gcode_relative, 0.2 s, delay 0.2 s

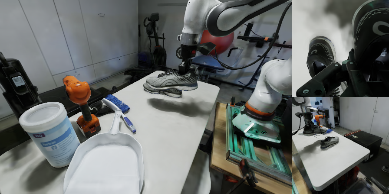R 409 115 192, -1 -5 -100, 12 99 -5, 21. Camera 299 748 451, 39 -74 -55, -87 -49 3

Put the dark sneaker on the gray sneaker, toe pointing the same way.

G91 G1 X16.2 Y-40.3 Z3.6 A-2.4 B-1.0 C1.7 S0.4
